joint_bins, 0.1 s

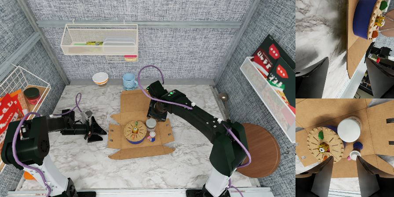R joints 35 103 91 -52 8 47, 344 -64 158, 43 13 -89, -20 -95 -24, 43. L joints 12 107 51 -27 60 -4, 298 222 56, 26 -83 -49, 6 -49 87, 69. Camera -76 -17 806, 65 -2 -76, -2 -100 1

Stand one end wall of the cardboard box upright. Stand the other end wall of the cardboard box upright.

116 124 125 128 113 120 129 128 128 128 128 128 128 207
